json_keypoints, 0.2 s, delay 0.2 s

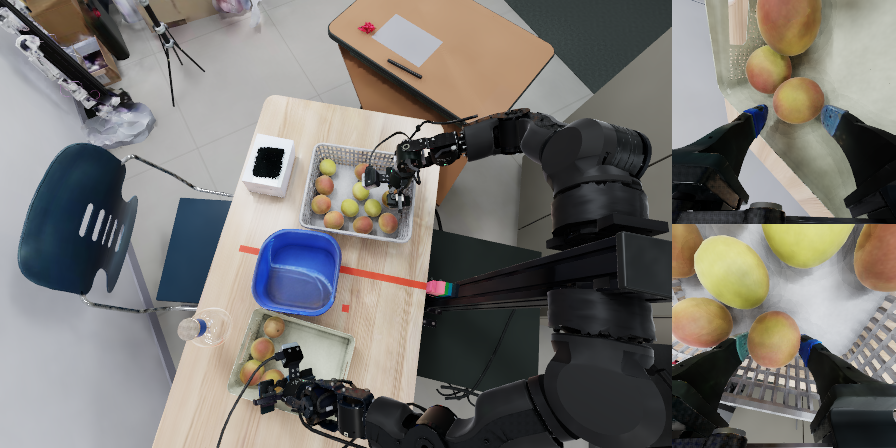R 218 -229 29, 0 13 -99, 15 -98 -13, 50. L 428 307 47, 59 12 -80, -75 -29 -59, 61. Camera 314 132 850, 6 -29 -95, -98 -20 0
{"right": {"points": [218.2, -244.6, 147.9, 212.8, -194.6, 33.5, 223.4, -262.9, 24.4]}, "left": {"points": [357.3, 292.0, 143.5, 397.1, 295.2, 23.3, 458.3, 318.4, 71.6]}}

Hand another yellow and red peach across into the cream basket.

{"right": {"points": [219.7, -239.7, 167.4, 219.8, -199.1, 52.9, 225.8, -235.9, 46.2]}, "left": {"points": [347.7, 293.3, 166.5, 385.9, 285.1, 45.8, 449.1, 310.4, 92.2]}}
